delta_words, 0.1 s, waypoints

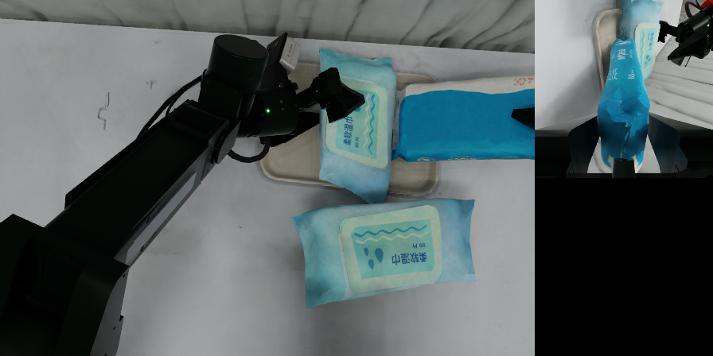R 329 615 214, -80 45 39, -46 -88 7, 46. L 93 641 241, 82 52 24, -54 84 1, 83. Camera 712, 0 97 22, 100 0 0

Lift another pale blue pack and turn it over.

R left 3 near 1 ccw 1 tipleft 1 close 45 L right 10 up 19 near 1 tipaway 2 cw 2 tipright 3 open 1
